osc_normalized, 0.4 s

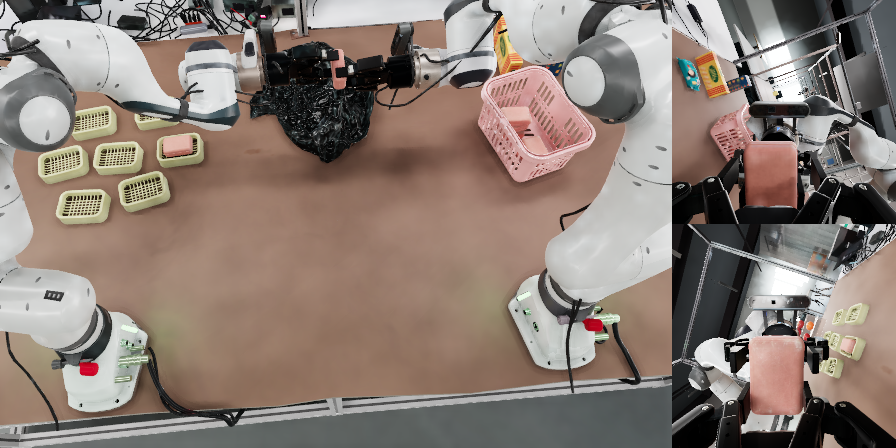R 499 -74 292, -3 100 1, 34 2 -94, 54. L 530 -70 307, 4 -100 0, -34 -1 94, 79. Camera -288 -18 1116, 45 -2 -90, -8 -100 -2

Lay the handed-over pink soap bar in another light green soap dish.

[0.000, 0.000, -0.001, 0.000, 0.000, 0.000, 0.70, -0.002, 0.005, -0.001, 0.000, 0.000, 0.000, -0.74]
